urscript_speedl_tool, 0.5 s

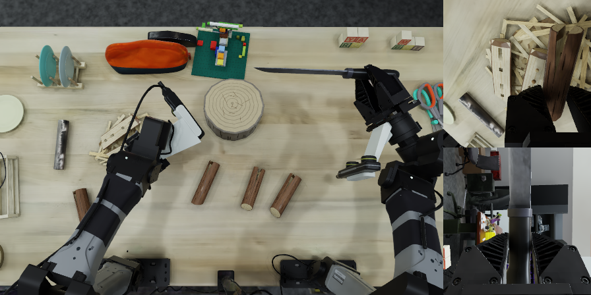R 290 596 265, -49 1 87, 1 -100 1, 29. L -209 813 147, -26 90 33, 56 43 -71, 30. Camera 870, 0 98 19, 100 0 0

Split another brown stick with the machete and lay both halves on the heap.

speedl(in_tool([0.000, 0.000, 0.000, 0.00, 0.00, 0.00]), a=5) # right
rq_move(255) # right
speedl(in_tool([-0.001, 0.008, 0.015, -0.01, 0.01, -0.01]), a=5) # left
rq_move(91) # left
